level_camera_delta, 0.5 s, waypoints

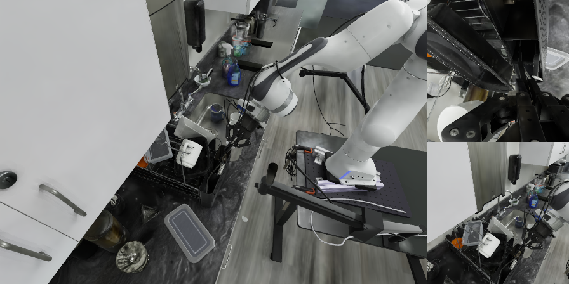R 61 680 523, -60 66 -46, 74 24 -63, 8. Camera 1067, 0 77 63, 100 0 0

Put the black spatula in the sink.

R517378517500505497492
